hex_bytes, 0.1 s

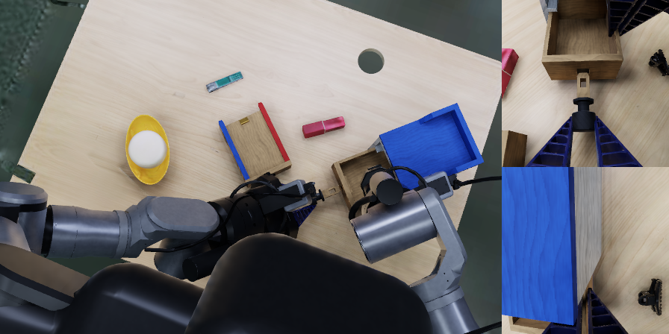R 224 1170 135, 13 95 27, 36 21 -91, 8. L 103 1187 134, 74 61 28, 36 0 -93, 24. Camera 1226, 0 99 16, 100 0 0

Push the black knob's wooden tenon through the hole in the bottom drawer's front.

800800800800800800FD981D803826800800800D4E
